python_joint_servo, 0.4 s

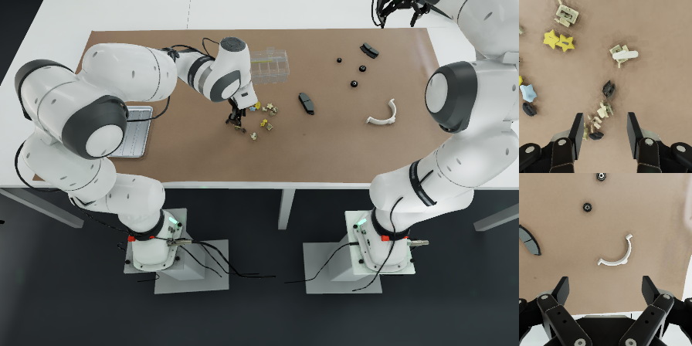R joints -1 -5 1 -99 -3 91 4, 520 -410 337, -6 -6 -100, -3 -100 6, 87. L joints -10 -6 -35 -138 -2 134 69, 363 95 73, 1 2 -100, -94 34 0, 46. Camera -302 3 987, 43 2 -90, 1 -100 -2
right.servo_j([-0.015, -0.091, 0.014, -1.725, -0.051, 1.582, 0.064])
right.gripper.move(0.087)
left.servo_j([-0.180, -0.100, -0.607, -2.413, -0.033, 2.343, 1.204])
left.gripper.move(0.046)

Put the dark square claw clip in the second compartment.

right.gripper.move(0.088)
left.servo_j([-0.188, -0.073, -0.615, -2.431, -0.040, 2.391, 1.220])
